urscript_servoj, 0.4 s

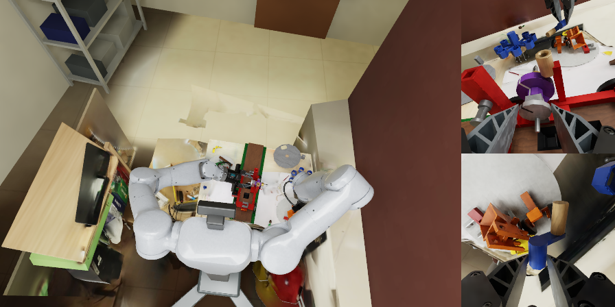R joints 39 -49 -95 -111 101 35 -2, 268 -394 80, -10 -24 -96, 65 -75 12, 19. L joints 33 -60 7 -81 -34 -9 -23, 383 -117 79, 7 -88 -48, -96 8 -28, 37. Camera -155 -47 1355, 48 3 -88, 10 -99 2
servoj([0.6777, -0.8557, -1.6520, -1.9437, 1.7542, 0.6096, -0.0396]) # right
rq_move(196) # right
servoj([0.5678, -1.0398, 0.1274, -1.4053, -0.5901, -0.1527, -0.4027]) # left
rq_move(142) # left

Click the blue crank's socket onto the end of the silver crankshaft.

servoj([0.7795, -0.9273, -1.5734, -1.9691, 1.8671, 0.7104, -0.0004]) # right
rq_move(255) # right
rq_move(255) # left
